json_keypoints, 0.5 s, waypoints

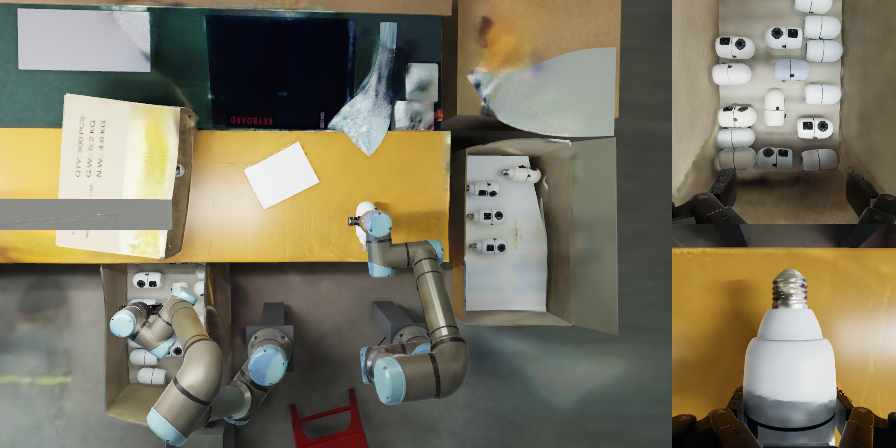R 444 -76 621, 0 0 -100, 3 100 0, 69. L 143 675 512, 0 0 -100, 0 100 0, 87. Camera 520 190 2660, -4 -8 -100, 0 -100 8
{"right": {"points": [444.6, -76.9, 741.4, 443.0, -120.7, 621.2, 445.3, -32.0, 621.6]}, "left": {"points": [143.1, 675.0, 631.6, 143.1, 728.5, 511.6, 142.8, 621.7, 511.6]}}

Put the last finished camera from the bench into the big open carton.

{"right": {"points": [452.3, -220.4, 791.8, 447.6, -243.7, 671.7, 456.4, -195.8, 672.0]}, "left": {"points": [143.3, 675.4, 631.6, 143.2, 728.6, 511.5, 143.1, 622.1, 511.6]}}
